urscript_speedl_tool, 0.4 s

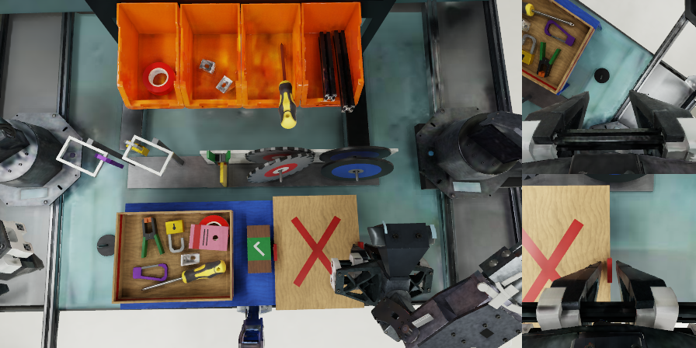R 199 569 -50, 0 91 42, 100 0 2, 20. L -332 443 -73, 15 97 -21, -82 0 -57, 51. Camera 682, 2 99 16, 100 -2 0

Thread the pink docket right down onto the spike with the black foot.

speedl(in_tool([0.010, -0.006, -0.036, 0.04, -0.04, 0.03]), a=5) # right
rq_move(173) # right
speedl(in_tool([0.019, -0.036, 0.011, 0.01, -0.09, -0.16]), a=5) # left
rq_move(34) # left
